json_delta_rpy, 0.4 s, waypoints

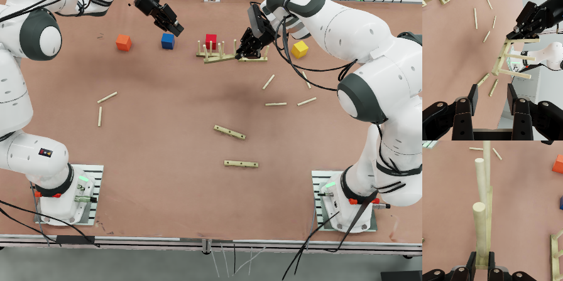R 463 -105 220, -11 66 -74, 99 17 1, 17. L 524 121 271, -43 -76 -49, -34 -36 87, 42. Camera -315 0 1169, 40 -1 -91, 2 -100 2

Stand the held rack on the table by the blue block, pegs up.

{"right": {"position": {"x": 16.9, "y": 12.5, "z": -12.4}, "rotation": {"roll": 3.0, "pitch": 0.7, "yaw": -11.5}, "grip": 0.00}, "left": {"position": {"x": -9.6, "y": -2.0, "z": -1.9}, "rotation": {"roll": 0.5, "pitch": -21.7, "yaw": -9.4}, "grip": 0.49}}
